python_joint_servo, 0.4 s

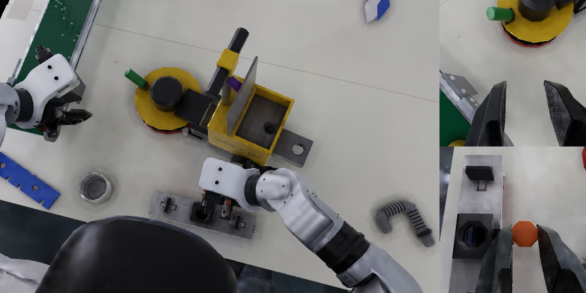R joints -38 -41 50 -19 20 40 40, 202 13 63, -1 70 -71, 100 0 0, 19. L joints -14 62 8 -12 -13 57 -64, 277 244 129, 42 -39 -82, -67 -74 1, 32. Camera 83 -36 761, 27 7 -96, 24 -97 0
right.servo_j([-0.664, -0.722, 0.877, -0.333, 0.341, 0.699, 0.704])
right.gripper.move(0.019)
left.servo_j([-0.251, 1.082, 0.140, -0.216, -0.228, 0.997, -1.126])
left.gripper.move(0.032)

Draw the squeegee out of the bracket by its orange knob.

right.servo_j([-0.668, -0.718, 0.878, -0.332, 0.341, 0.699, 0.704])
right.gripper.move(0.009)
left.gripper.move(0.030)
